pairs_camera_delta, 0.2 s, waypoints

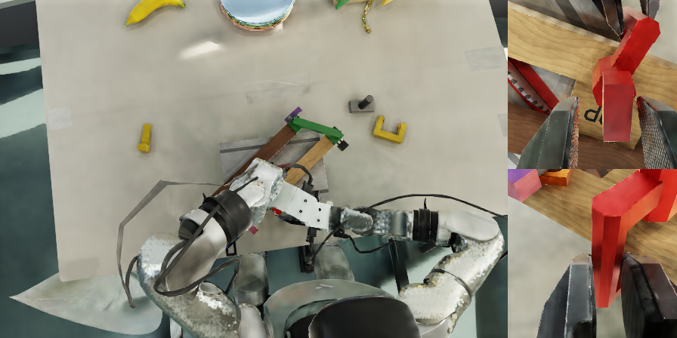R 59 94 745, -93 -8 36, 14 -98 15, 13. L 31 56 691, 8 20 98, -44 89 -15, 26. Camera 833, 0 -16 -99

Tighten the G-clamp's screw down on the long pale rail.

R: position x=+0 y=+0 z=+0 rotation rx=+0.0 ry=+0.1 rz=+0.0 grip=-13 | L: position x=-1 y=+1 z=+0 grip=-26
